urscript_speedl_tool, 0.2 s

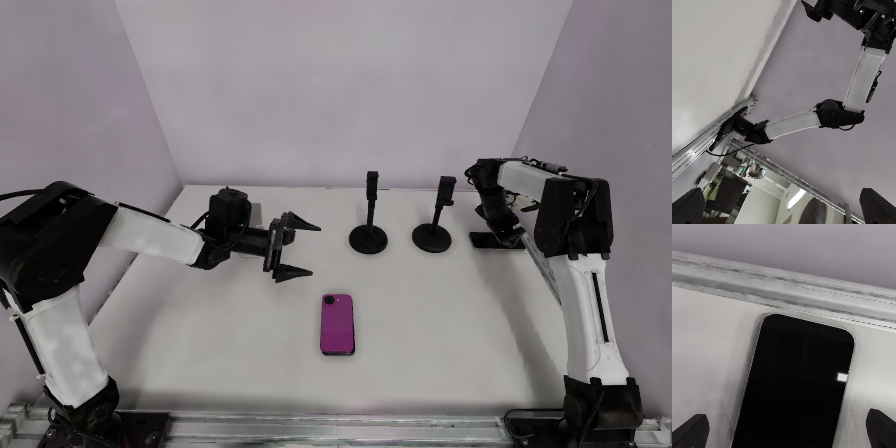R 477 618 680, 49 86 11, 19 2 -98, 94. L -50 490 475, 98 18 -5, 18 -86 48, 94. Camera 661, 0 66 75, 100 -1 0

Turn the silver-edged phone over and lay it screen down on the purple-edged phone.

speedl(in_tool([0.000, 0.001, 0.021, -0.01, -0.01, 0.00]), a=5) # right
rq_move(0) # right
speedl(in_tool([0.000, 0.000, 0.000, 0.00, 0.00, 0.00]), a=5) # left
rq_move(2) # left
